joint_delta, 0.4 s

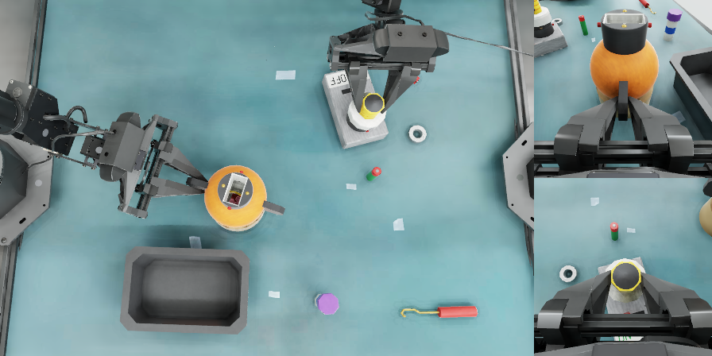R joints -37 19 13 32 81 -141, 109 -141 101, -69 1 -73, -1 100 3, 31. L joints 15 6 70 33 -56 -5, -14 130 71, -25 -88 -40, -96 28 -2, 10. Camera -151 35 781, 20 -2 -98, 0 -100 2

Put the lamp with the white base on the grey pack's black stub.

R496506507499503498469 L500500500500500500490
